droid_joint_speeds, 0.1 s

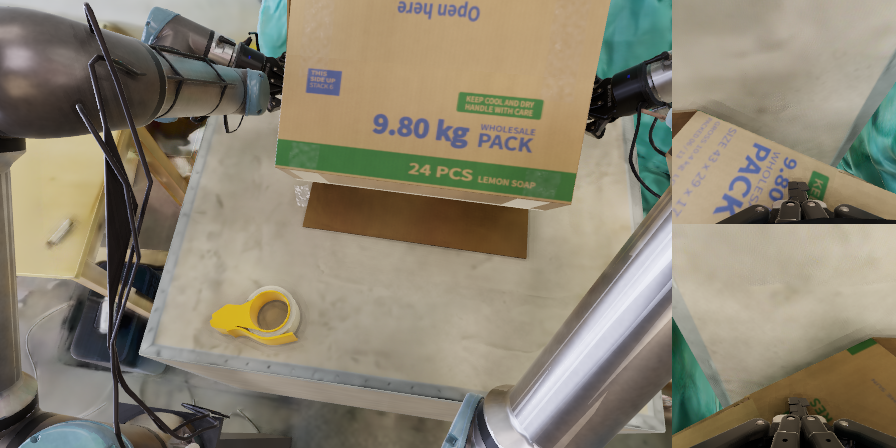R joints 62 -46 91 -115 -52 -122, 669 -298 114, 6 66 -75, -100 6 -3, 0. L joints 88 -35 88 -147 -147 92, 692 169 111, 2 -83 -55, 99 -5 11, 0. Camera 86 -29 889, 39 13 -91, 14 -99 -8

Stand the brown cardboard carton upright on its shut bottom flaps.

[-0.08, -0.08, 0.27, -0.59, 0.24, -0.15, 1.00, -0.02, 0.03, 0.10, -0.75, 0.00, -0.05, 1.00]
